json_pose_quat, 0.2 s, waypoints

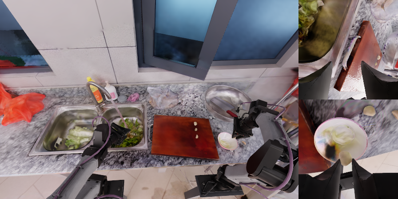R 207 -444 121, 22 -6 -97, -32 -95 -1, 18. L 267 190 109, 75 -36 -55, 34 -50 80, 49. Camera -88 65 802, 66 -3 -75, -5 -100 -1
{"right": {"position": [0.207, -0.444, 0.121], "rotation": [0.014, 0.980, -0.163, 0.115], "gripper": 0.018}, "left": {"position": [0.267, 0.190, 0.109], "rotation": [0.359, 0.807, 0.351, 0.312], "gripper": 0.049}}

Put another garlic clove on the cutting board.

{"right": {"position": [0.228, -0.374, 0.111], "rotation": [0.035, 0.932, -0.345, 0.106], "gripper": 0.000}, "left": {"position": [0.266, 0.190, 0.108], "rotation": [0.359, 0.807, 0.350, 0.312], "gripper": 0.050}}
